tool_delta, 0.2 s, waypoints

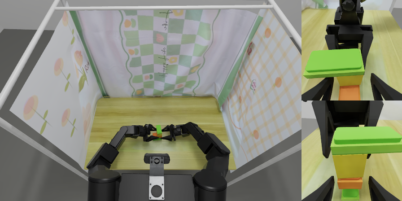R 54 1192 517, -97 24 -8, -8 0 100, 51. L 19 1158 508, 91 40 7, 8 -1 -100, 55. Camera 1249, -2 83 56, 100 2 0

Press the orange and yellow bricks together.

R498498501501499500502 L499498505500499500499
